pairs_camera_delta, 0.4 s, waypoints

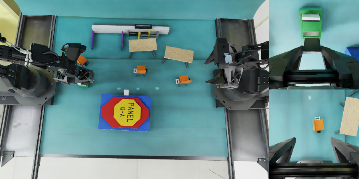R 271 -64 680, -48 18 86, 3 -97 22, 66. L -241 -34 815, 0 24 97, 100 3 -1, 32. Camera 869, 0 -22 -97

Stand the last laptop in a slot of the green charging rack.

R: position x=+0 y=+0 z=+0 rotation rx=+0.3 ry=+0.0 rz=-0.1 grip=+1 | L: position x=+1 y=-5 z=+8 rotation rx=+0.2 ry=-0.2 rz=-0.1 grip=-11
